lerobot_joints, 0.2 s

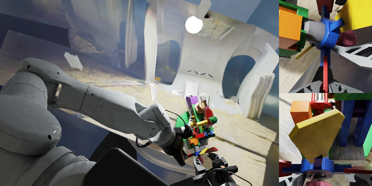R joints -74 -25 10 -109 43 2 -10, 261 -121 101, 44 55 -71, 76 -65 -3, 45. L joints 63 -51 -9 -103 -85 32 22, 225 -62 105, 5 -60 -80, -52 -70 49, 3. Camera 78 26 972, 27 19 -94, 59 -81 0
{"right_j1.pos": -74.0, "right_j2.pos": -25.0, "right_j3.pos": 9.9, "right_j4.pos": -108.8, "right_j5.pos": 43.4, "right_j6.pos": 2.3, "right_j7.pos": -9.8, "right_grip.pos": 57, "left_j1.pos": 63.0, "left_j2.pos": -51.4, "left_j3.pos": -9.0, "left_j4.pos": -103.3, "left_j5.pos": -84.7, "left_j6.pos": 31.6, "left_j7.pos": 22.0, "left_grip.pos": 4}

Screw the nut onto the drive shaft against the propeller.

{"right_j1.pos": -81.5, "right_j2.pos": -29.9, "right_j3.pos": 4.8, "right_j4.pos": -105.0, "right_j5.pos": 18.9, "right_j6.pos": -5.6, "right_j7.pos": -33.0, "right_grip.pos": 56, "left_j1.pos": 63.0, "left_j2.pos": -51.4, "left_j3.pos": -9.0, "left_j4.pos": -103.3, "left_j5.pos": -84.7, "left_j6.pos": 31.7, "left_j7.pos": 22.0, "left_grip.pos": 0}
